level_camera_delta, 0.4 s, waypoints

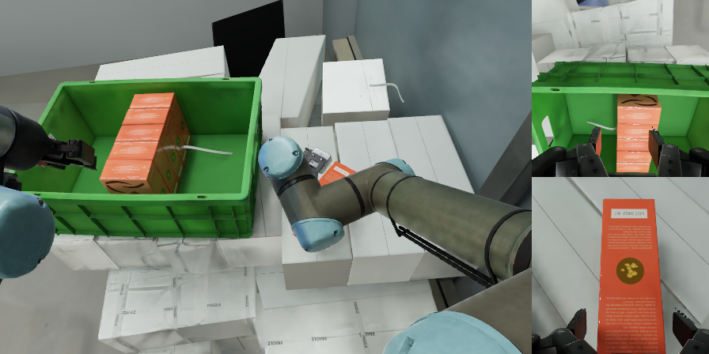R 46 769 481, 23 94 27, 77 0 -64, 88. L -371 460 398, 4 90 44, -100 2 7, 52. Camera 874, -8 80 60, 100 10 0

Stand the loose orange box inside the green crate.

R469495463528500477500 L500500500500500500501
